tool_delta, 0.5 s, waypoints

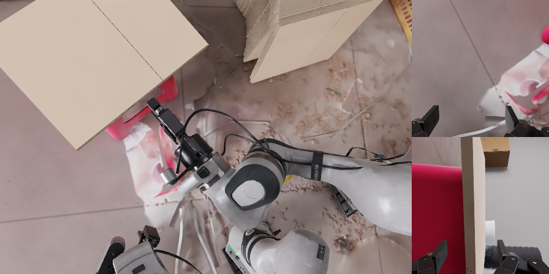R -31 555 126, -66 8 75, -5 -100 7, 70. L -74 621 -222, -26 96 5, 38 6 92, 89. Camera 921, 17 98 10, 99 -17 0

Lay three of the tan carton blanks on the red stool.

done
